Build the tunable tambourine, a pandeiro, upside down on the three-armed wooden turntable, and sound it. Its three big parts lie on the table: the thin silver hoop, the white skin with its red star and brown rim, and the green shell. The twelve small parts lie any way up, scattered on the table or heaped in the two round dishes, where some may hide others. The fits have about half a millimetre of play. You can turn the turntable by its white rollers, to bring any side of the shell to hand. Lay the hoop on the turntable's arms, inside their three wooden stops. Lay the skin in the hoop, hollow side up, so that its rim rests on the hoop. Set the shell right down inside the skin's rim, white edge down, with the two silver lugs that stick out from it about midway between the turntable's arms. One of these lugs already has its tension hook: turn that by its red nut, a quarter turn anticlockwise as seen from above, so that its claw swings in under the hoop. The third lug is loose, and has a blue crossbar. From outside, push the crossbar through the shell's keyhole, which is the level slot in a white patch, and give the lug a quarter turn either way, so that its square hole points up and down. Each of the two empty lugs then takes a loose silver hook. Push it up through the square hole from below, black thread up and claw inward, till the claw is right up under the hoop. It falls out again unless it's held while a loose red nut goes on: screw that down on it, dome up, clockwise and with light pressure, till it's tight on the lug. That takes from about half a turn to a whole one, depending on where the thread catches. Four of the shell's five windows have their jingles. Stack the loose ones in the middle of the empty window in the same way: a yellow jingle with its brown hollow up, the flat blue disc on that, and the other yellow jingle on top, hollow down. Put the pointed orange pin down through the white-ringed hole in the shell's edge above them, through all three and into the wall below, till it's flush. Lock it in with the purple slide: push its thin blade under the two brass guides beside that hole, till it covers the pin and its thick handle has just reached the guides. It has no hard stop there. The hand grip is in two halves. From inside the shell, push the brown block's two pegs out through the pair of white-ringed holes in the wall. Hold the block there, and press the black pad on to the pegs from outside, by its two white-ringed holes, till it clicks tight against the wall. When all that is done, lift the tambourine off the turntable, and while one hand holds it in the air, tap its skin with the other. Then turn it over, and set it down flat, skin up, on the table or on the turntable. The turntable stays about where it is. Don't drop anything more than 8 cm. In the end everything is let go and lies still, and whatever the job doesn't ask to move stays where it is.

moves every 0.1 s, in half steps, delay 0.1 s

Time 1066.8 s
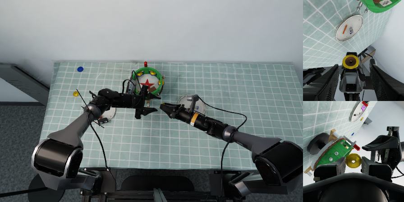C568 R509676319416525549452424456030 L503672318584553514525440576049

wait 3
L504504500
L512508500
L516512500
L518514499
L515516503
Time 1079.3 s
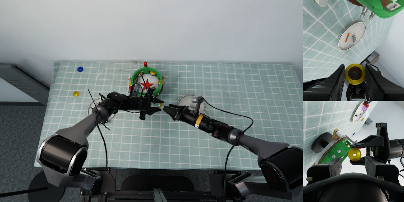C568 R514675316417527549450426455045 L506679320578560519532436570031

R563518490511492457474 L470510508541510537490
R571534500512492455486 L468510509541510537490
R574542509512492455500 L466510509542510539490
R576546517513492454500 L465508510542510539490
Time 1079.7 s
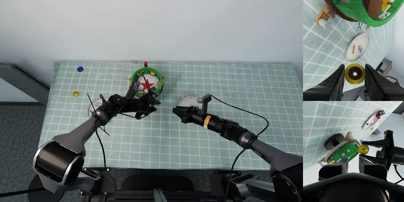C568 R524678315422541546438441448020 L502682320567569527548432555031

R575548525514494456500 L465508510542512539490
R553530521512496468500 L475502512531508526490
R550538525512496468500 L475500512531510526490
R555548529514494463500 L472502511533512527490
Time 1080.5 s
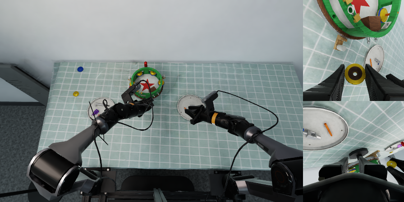C568 R540692319436562546427472438020 L493687321548576542572438530031

R545564528516494455500 L465502515542516534490
R531560524514496460500 L466500517541516532490
R520556516509496467500 L469498517542518534490
R512536509505498481500 L469496519542520534490
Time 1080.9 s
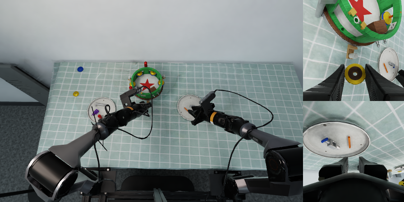C568 R546702323449571549426493433020 L487690322538576552584448514031

R509520504503500489500 L472496520543522536490
R505508502 L475494521542522534490
R503506498 L476494523543524533490
R505506497 L479496523543524531490
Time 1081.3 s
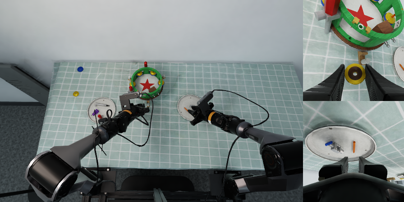C568 R546704324452572550427499432020 L482692324531572562593464496031

R505508497 L481498524540526531490
R505506497 L487498526539526529490
R503504496 L490496528540526526490
L496494530541530525490
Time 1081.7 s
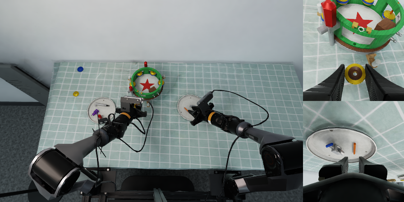C568 R547705324453573550427500432020 L478694327528565571596482478031

L501490531540530523490
L506488524529524516490
L510486522522516511490
L512486521517512506490
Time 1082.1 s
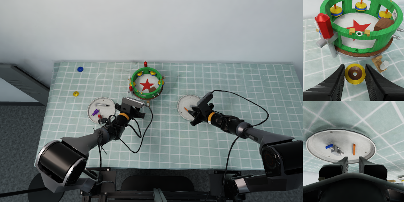C568 R547705323453573550427500432020 L477695330531557576593498464031

L513488523516512505490
L514484524515512503490
L516482525515510503490
L514480522514508501490
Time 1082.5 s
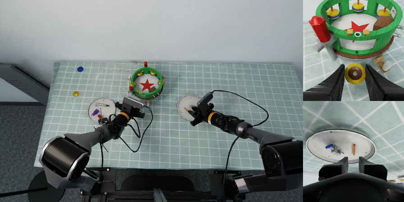C568 R547705324453573550427499432020 L478696332533555577591503459031

L511480517511506499490
L510480513511504499490
L511482512508504498490
L511480512508502498490
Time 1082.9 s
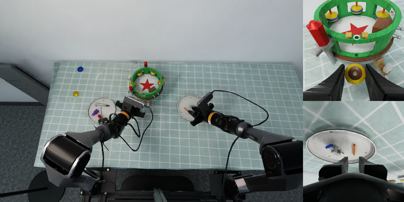C568 R547705324453573550427499432020 L478695333533554577591504458031

L509482511508502498490
L508484510508502498490
L506490506
L504494503
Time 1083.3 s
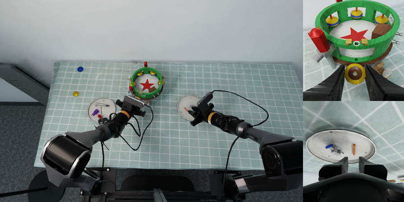C568 R547705324453573550427499432020 L479694334534551579591504458031

hold
hold
hold
L504500507499502498490
L510498513497502495490
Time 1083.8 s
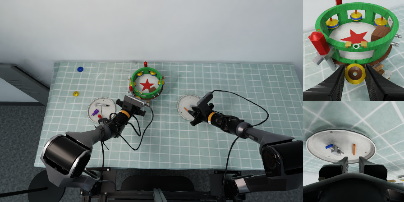C568 R547705324453573550427499432020 L479693335535550579590505458031

L513498516494502494490
L510500515493500492490
L506504510493498495490
L503506510494498497490
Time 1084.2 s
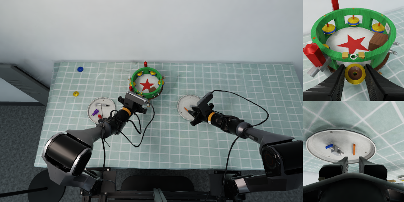C568 R547705324453573550427499432020 L482692337538549579590502456031

L503508510495498498490
L503508510
L503508510
L501508506
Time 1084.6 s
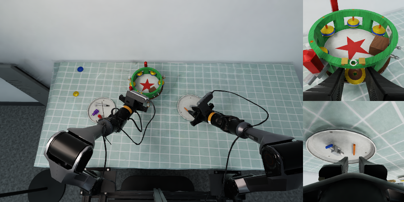C568 R547705324453573550427499432020 L483692340538549578590502455031

L499508503
L497506499
L496506497
L496506497
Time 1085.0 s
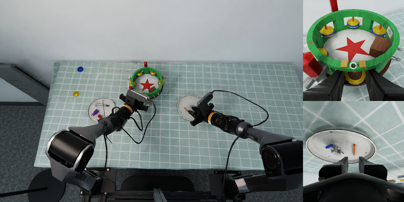C568 R547705324453573550426499432020 L483692340538550578590502456031

L497504499
hold
hold
hold
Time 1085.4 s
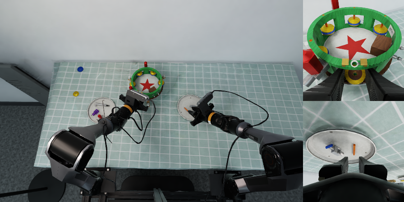C568 R547705324453573550426499432020 L483693340537551578590500456031

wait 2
L499500498
L497502499
L497504499
L497504499
L499504498
L499504498
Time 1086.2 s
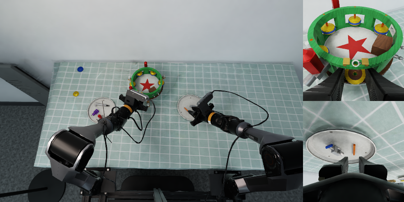C568 R547705324453573550426499432020 L482693340537551577590500456031

L499504498
L499506498
L499506498
L500506496
